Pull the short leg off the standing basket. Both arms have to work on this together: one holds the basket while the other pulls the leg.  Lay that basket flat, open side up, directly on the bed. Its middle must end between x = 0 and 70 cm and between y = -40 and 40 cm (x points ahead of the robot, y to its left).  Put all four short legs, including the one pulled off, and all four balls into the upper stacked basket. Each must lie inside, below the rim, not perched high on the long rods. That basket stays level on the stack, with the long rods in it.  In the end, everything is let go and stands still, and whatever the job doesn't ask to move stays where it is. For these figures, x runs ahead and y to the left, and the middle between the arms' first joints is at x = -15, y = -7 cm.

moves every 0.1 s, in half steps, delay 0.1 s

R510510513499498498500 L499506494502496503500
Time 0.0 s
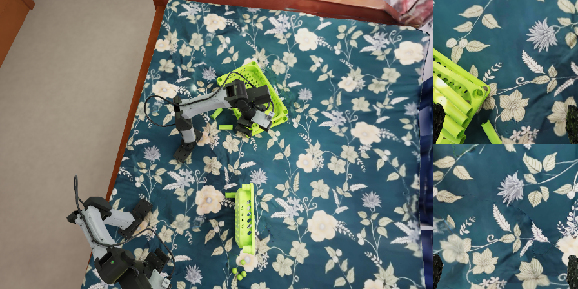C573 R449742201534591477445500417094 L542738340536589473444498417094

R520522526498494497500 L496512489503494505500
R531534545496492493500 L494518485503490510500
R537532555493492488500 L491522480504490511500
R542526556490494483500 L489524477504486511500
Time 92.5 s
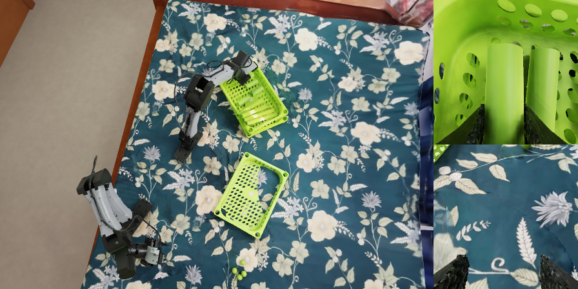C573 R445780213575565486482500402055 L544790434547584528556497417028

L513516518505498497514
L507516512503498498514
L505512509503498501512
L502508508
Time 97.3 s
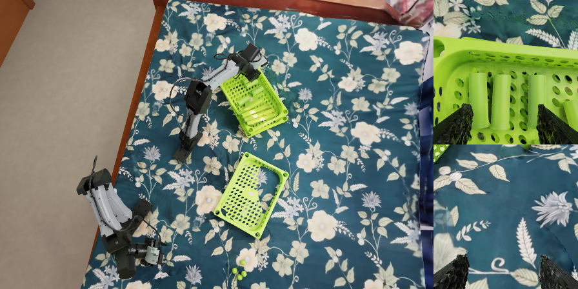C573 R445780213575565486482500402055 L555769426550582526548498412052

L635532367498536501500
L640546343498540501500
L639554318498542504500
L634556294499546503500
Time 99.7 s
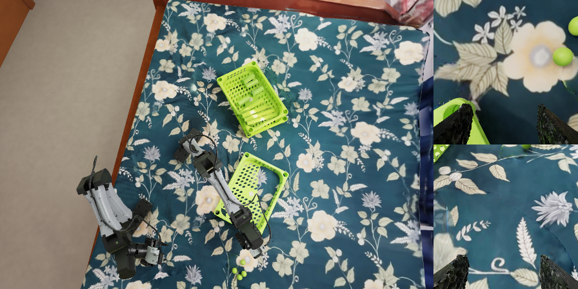C573 R445780213575565486482500402055 L536793216524583449411498454052

L434544439499510498500
L459540457501506497500
L487538473
L504536484
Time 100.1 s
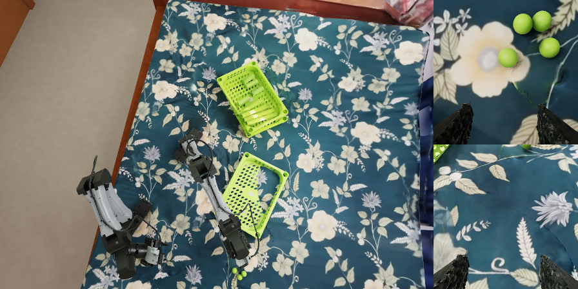C573 R445780213575565486482500402055 L523794208520582447408498461052

L510536489
L510536489
L510536489
L510536489
L510536489
L510536489
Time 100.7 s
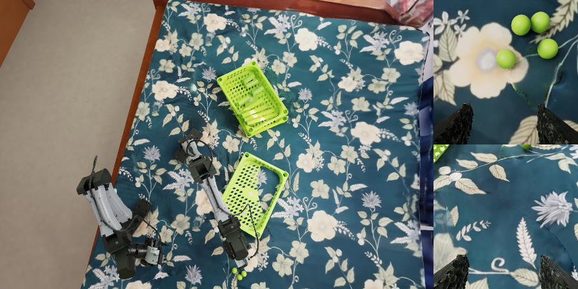C573 R445780213575565486482500402055 L524794207521582447408498461052

L507532491
L504520495
L502502496
L502494496
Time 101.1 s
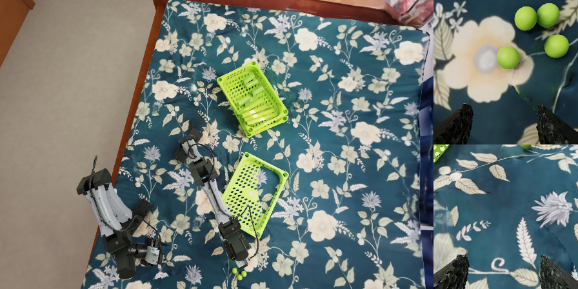C573 R445780213575565486482500402055 L524800206521583449408499460052

L501494497
L501494497
L501496497
L501496497
L502496499
L501496497
L499496498
L500496500
L500496500
L500496500
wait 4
L503508489495500499500
L507518477491500496500
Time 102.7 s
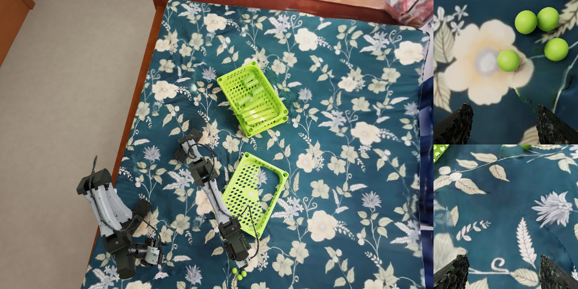C573 R445780213575565486482500402055 L525799206522582448408499460052

L512534465488500495500
L513554462491502496500
L507554473
L505544474496502498500
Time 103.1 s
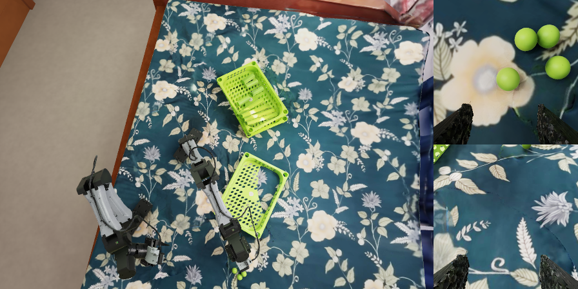C573 R445780213575565486482500402055 L526803202524579444408499460052

L508524470494502497500
L510506469491502496500
L507512473494502497500
L503518477
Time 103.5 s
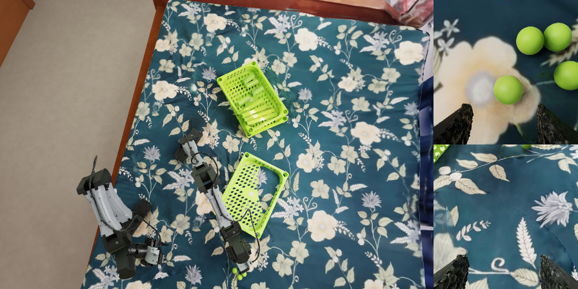C573 R445780213575565486482500402055 L528807199525578442408499460052

L504522479
L502522483
L501522486
L501520486
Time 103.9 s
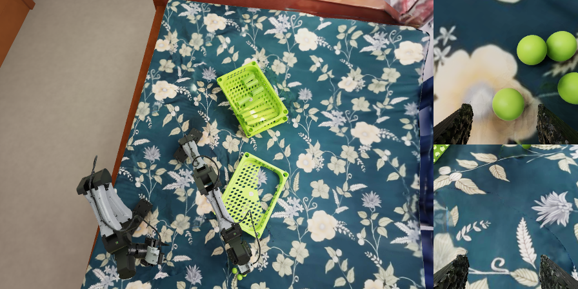C573 R445780213575565486482500402055 L529809196525577441408499460052

L501522486
L500522488
L496520493
L495516496
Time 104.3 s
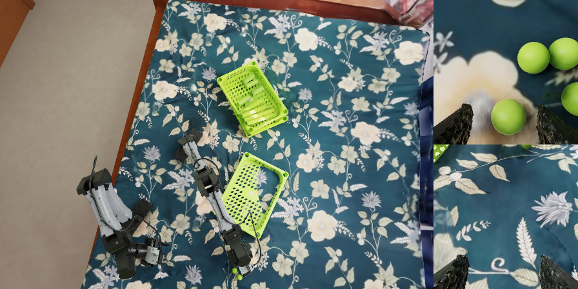C573 R445780213575565486482500402055 L530811194525576441408499460052

L495512499
L495512499
L495512499
L495512499
L495512499
L495512499
L495512499
L495512499
L494512501
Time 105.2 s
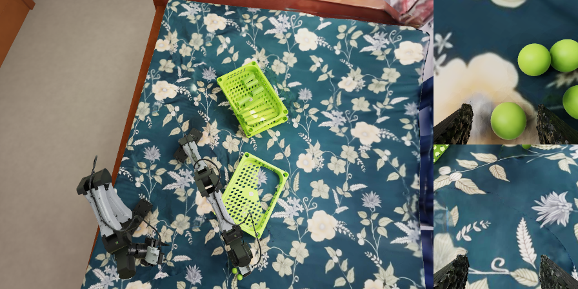C573 R445780213575565486482500402055 L530811194525576440408499460052

L494508501
L494504501
L494504501
L494504501
L494504501
L494504501
L495504503
L497504502
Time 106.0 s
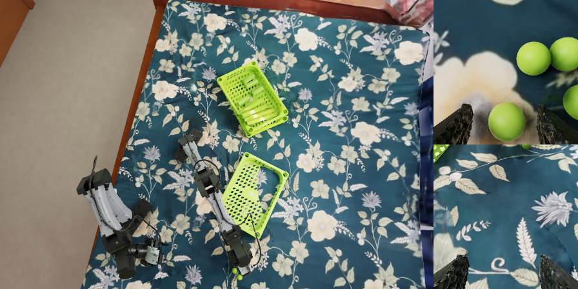C573 R445780213575565486482500402055 L530812194525576441408499460052

L498504504
L498504504
L498504504
L498504504
L498504504
L498504504
L499504503501500502495
L499504503501500502495
L499502503501500502492
L498502501501500502492
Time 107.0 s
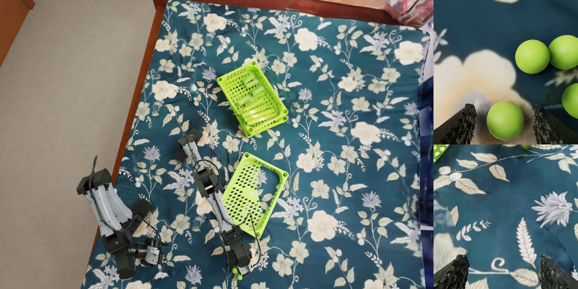C573 R445780213575565486482500402055 L529812194525577441408499460046

L498502501501500502492
L500502500500500500492
L500500500500500500492
L502500499500500500492
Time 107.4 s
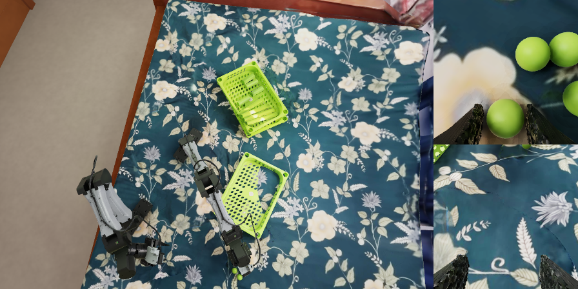C573 R445780213575565486482500402055 L529812194525577441408499460034

L500500500500500500492
L500500500500500500492
L501500497498500501492
L502500499500500500492
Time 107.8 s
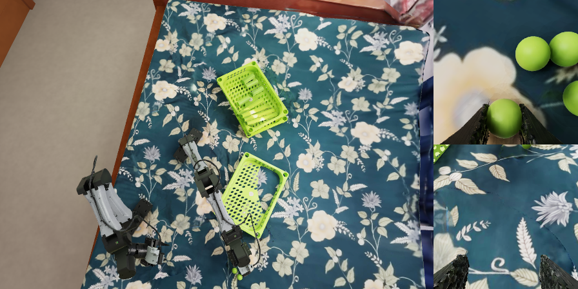C573 R445780213575565486482500402055 L529812194525577442408499460024

L501500497500500500495
L501500497498500501495
L495484512500500500506
L491470524
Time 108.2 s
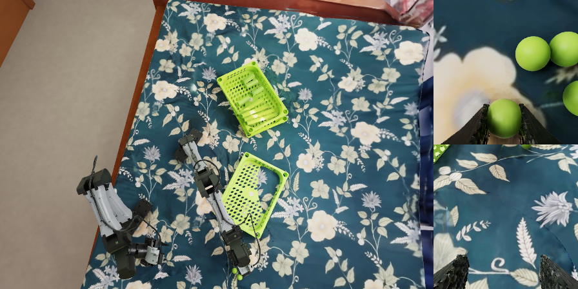C573 R445780213575565486482500402055 L529812194525577442408499460024

L488454547500496500500
L487438568501492502500
L495424577501488502500
L507410575497484499500
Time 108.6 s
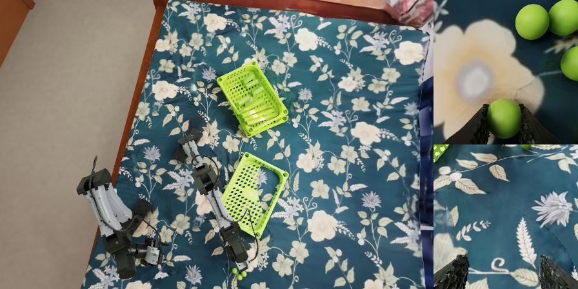C573 R445780213575565486482500402055 L526812201523580445408499460024

L516404574494480497500
L520406581494478497500
L528414590496474498500
L531420593497472499500
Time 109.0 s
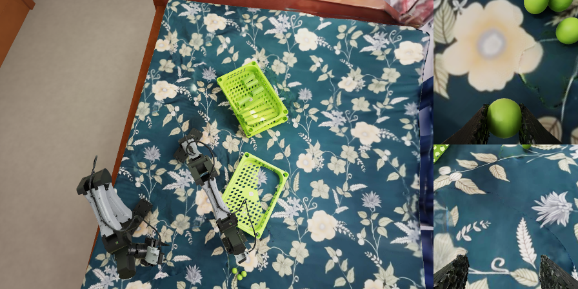C573 R445780213575565486482500402055 L524803212525581447411498455024

L527426593499474498500
L522430596500474500500
L519434600500474500500
L519436600500474500500
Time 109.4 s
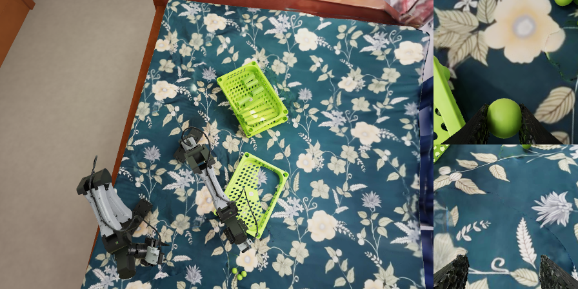C573 R445780213575565486482500402055 L526795224530582451415498447024

L520440604500472500500
L518444605501472502500
L516448606503474501500
L514452607503474501500
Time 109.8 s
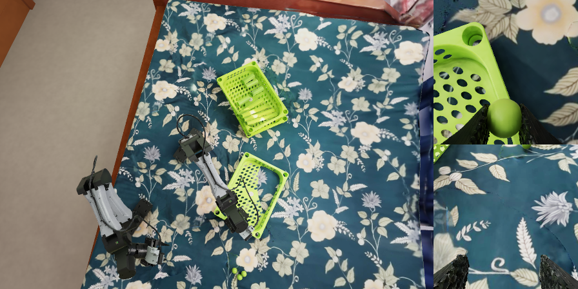C573 R445780213575565486482500402055 L528789237533583455421498439024

L514456610503472501500
L511460610503472501500
L511464610504472502500
L509466611502474503500
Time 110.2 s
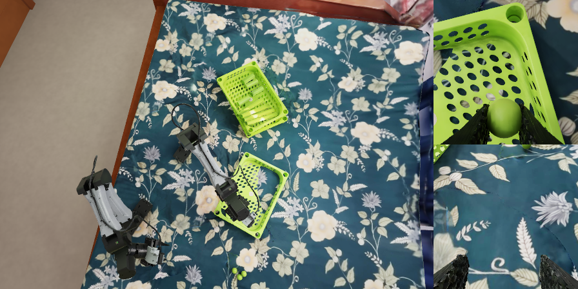C573 R445780213575565486482500402055 L529784250537584460428498431024

L509470613502474503500
L507472614504474502500
L504474614504474502500
L503476612504474502500
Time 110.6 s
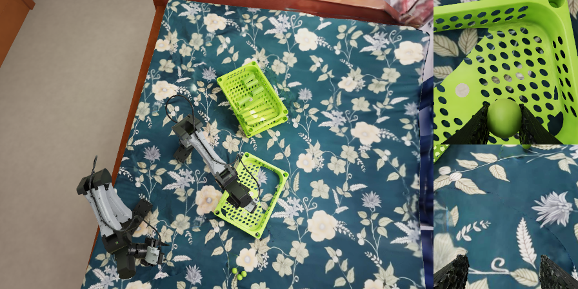C573 R445780213575565486482500402055 L531780264539585465436498423024

L501478613505474504500
L501480613503474505500
L499482612503476505500
L496484611503476505500
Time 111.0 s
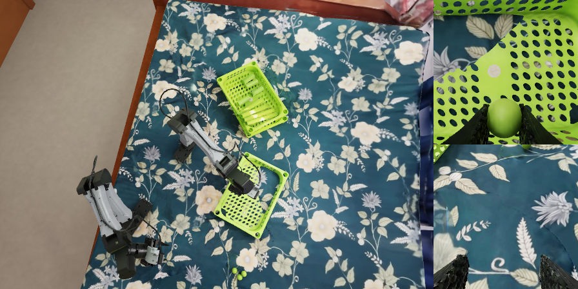C573 R445780213575565486482500402055 L534777278542586471445498416024

L491486607503478505500
L490486606501480506500
L489488604502482508500
L489488604502482508500
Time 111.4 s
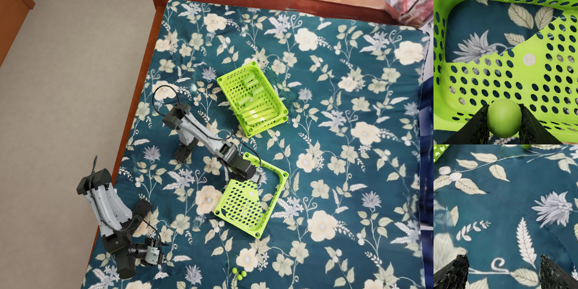C573 R445780213575565486482500402055 L536774294544587478457499410024

L484490600502484508500
L481492597501486509500
L480492596501486509500
L480494593501488509500
